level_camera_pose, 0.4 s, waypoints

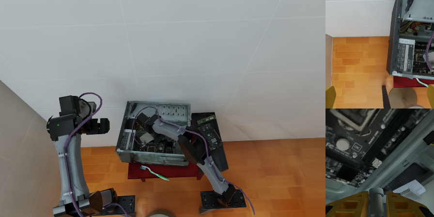R -45 979 472, 11 96 24, -53 -15 83, 13. L -310 680 377, 0 88 48, 100 -2 3, 93. Camera 1108, -1 82 57, 100 2 0
R489745368511596524447485583013 L422670344500588548600498503093

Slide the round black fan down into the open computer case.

R489754375517588544430480568000 L423670344500588548600498503093
